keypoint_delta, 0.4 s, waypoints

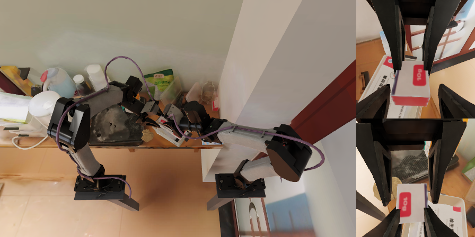R -44 742 409, -79 50 36, 39 -4 92, 21. L -72 748 418, 82 49 -30, -35 2 -93, 49. Camera 922, 1 87 50, 100 -1 0

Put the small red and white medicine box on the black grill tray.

R500500500508500519492502481 L501499503502502508499500499
